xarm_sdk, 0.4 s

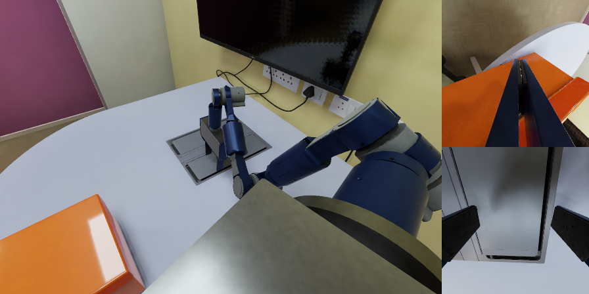R 531 -446 39, 8 -2 -100, -96 27 -9, 86. L 533 429 99, 47 -44 -76, 81 -13 57, 0. Base. Head -45 42. Camera 95 -41 671, 51 -52 -69, -72 -70 0
right.set_servo_cartesian([531.4, -446.2, 39.1, -175.1, 0.1, -105.7])
right.set_gripper_position(846)
left.set_servo_cartesian([532.9, 428.8, 99.4, 143.2, 17.6, 68.4])
left.set_gripper_position(0)
base.move(0.0, 0.0, 0.0)
head.move(-44.9, 42.1)

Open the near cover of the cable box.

right.set_servo_cartesian([533.5, -446.1, 33.6, -175.1, 0.1, -105.7])
right.set_gripper_position(849)
left.set_servo_cartesian([532.9, 428.9, 99.4, 143.2, 17.5, 68.5])
